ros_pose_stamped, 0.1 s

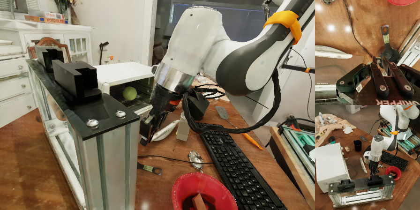R 593 265 97, 23 16 -96, 8 98 18, 17. Camera 466 588 384, 28 -85 -45, -93 -36 11
pose: {position: {x: 0.5933, y: 0.2652, z: 0.0972}, orientation: {x: 0.049, y: 0.989, z: 0.084, w: 0.112}}
gripper: {position: 0.0170}

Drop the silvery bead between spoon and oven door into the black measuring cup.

pose: {position: {x: 0.6195, y: 0.2869, z: 0.0932}, orientation: {x: -0.025, y: 0.987, z: 0.117, w: 0.107}}
gripper: {position: 0.0000}
